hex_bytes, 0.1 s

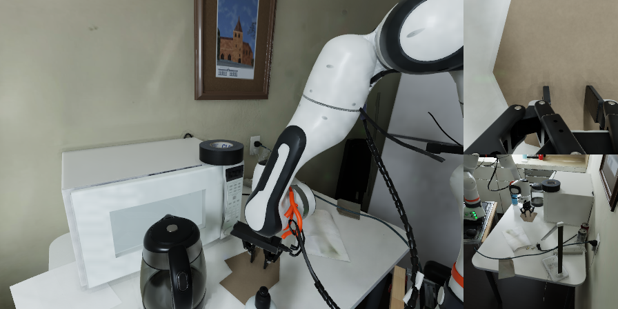R 108 536 585, -3 100 5, -86 -5 51, 43. Camera 551, 1 30 95, 100 -4 0

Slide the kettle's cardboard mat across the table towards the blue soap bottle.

8457DA80C80C8037FC856
